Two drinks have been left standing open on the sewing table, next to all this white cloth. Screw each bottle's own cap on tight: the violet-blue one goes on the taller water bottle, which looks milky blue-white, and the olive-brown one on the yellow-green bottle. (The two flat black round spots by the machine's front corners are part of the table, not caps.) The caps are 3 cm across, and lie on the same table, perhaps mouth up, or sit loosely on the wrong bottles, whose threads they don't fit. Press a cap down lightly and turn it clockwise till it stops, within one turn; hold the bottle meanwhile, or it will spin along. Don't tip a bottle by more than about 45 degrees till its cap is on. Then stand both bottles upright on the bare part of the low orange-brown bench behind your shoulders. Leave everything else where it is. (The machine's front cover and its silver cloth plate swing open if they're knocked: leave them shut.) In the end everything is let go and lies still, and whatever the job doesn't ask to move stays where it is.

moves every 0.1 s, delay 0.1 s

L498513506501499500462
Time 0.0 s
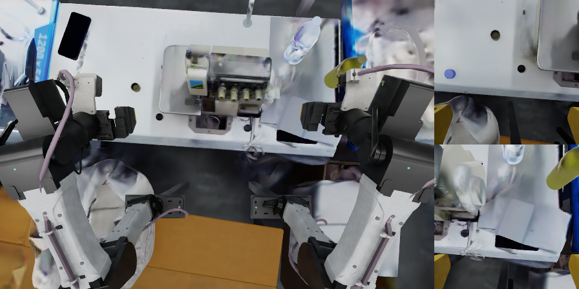C586 R563640282500587549600501499094 L434643280503589546600498499094

L496527513502499500462
L495537515503498500482
L497525507
L497522506503497500500
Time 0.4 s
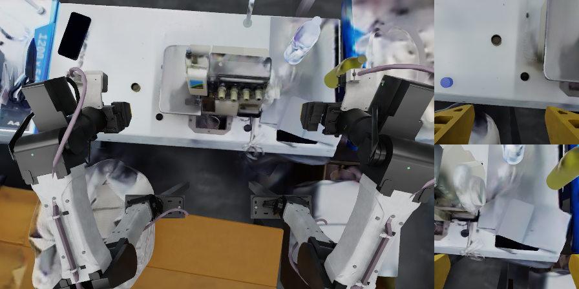C586 R563640282500587549600501499094 L433653285502588547600498499057

L496523511505497501500
L495531513505496501500
L496524506502497500500
L496524506502497500500
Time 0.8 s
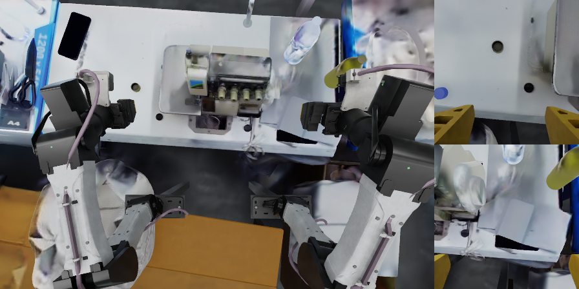C586 R563640282500587549600501499094 L432663290501586551600498501057

L495525512504497500500
L494533514504496500500
L496525508501497500500
L495528508500496500500
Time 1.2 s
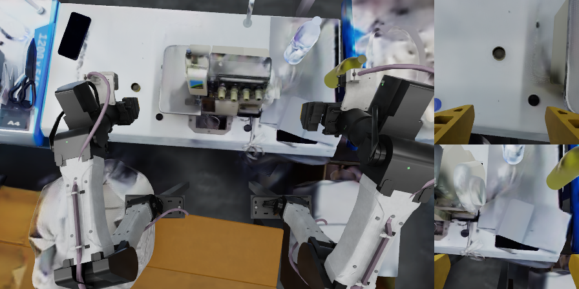C586 R563640282500587549600501499094 L431672294500583555600499502057

L494532513502496500500
L493540515502496500500
L495532507499497500500
L495531508500497500500
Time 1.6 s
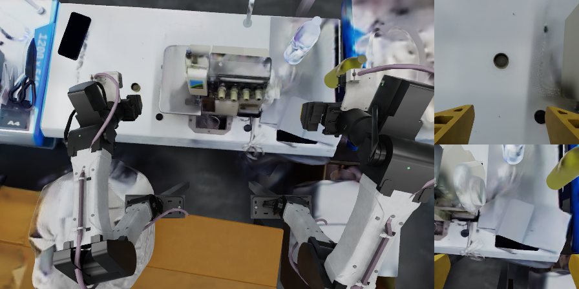C586 R563640282500587549600501499094 L429682299499581558600499504057

L493530513503496501500
L493537514502496500500
L495533506498496500500
L496527505499497500500
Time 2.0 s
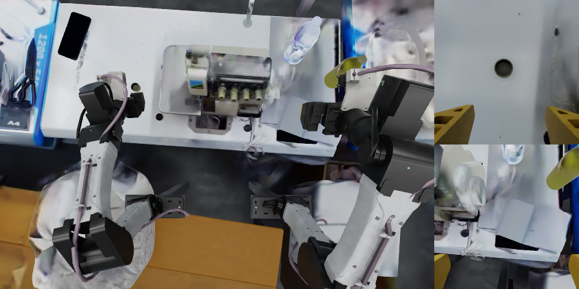C586 R563640282500587549600501499094 L428692304497579561600499506057

L495520507501497500500
L495520507501497500500
L497520504
L496517503
